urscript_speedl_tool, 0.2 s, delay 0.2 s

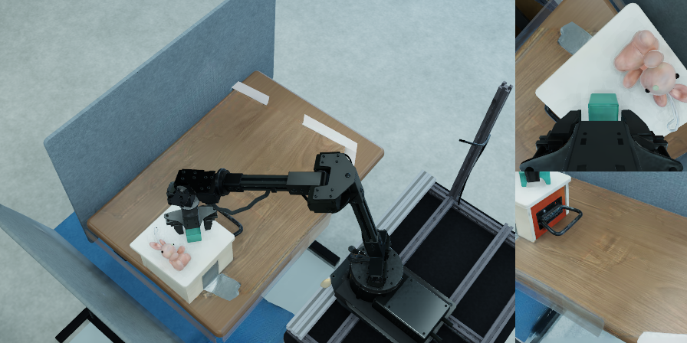R -125 1111 616, 2 100 -1, -99 2 -16, 46. Camera 1238, 0 83 56, 100 0 0

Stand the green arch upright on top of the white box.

speedl(in_tool([-0.051, -0.071, -0.122, 0.06, -0.05, -0.02]), a=5)
rq_move(46)
